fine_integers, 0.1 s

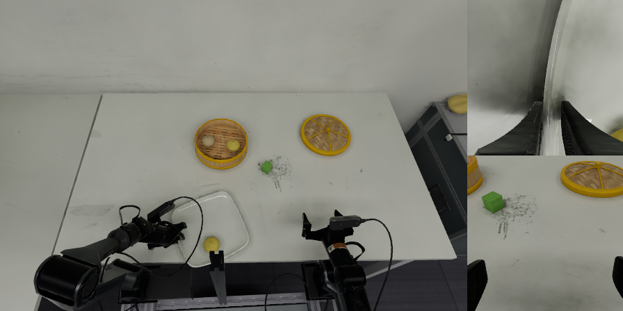R 167 -290 125, 91 6 -42, 7 -100 1, 100. L 134 180 19, 16 -40 -90, 36 -83 43, 14. Camera -146 12 987, 54 -2 -84, -2 -100 1
16653,-28992,12493,-26205,-1045,-16829,9980,13376,18020,1909,26464,5440,1039,1406

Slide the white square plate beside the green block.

16654,-28994,12495,-26206,-1047,-16830,9980,13212,18124,1831,26458,5451,1047,0
